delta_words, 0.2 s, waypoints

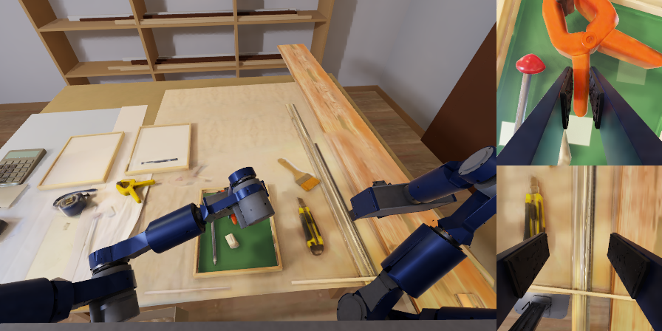R 289 502 332, -4 93 37, 99 0 12, 60. L -55 608 410, -14 92 36, 94 0 35, 15. Base. Head 0 46. Camera 640, -1 70 71, 100 1 0

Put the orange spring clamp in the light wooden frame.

R right 0 tipaway 0 close 1 L down 3 ccw 1 open 18 B500500500 E500498
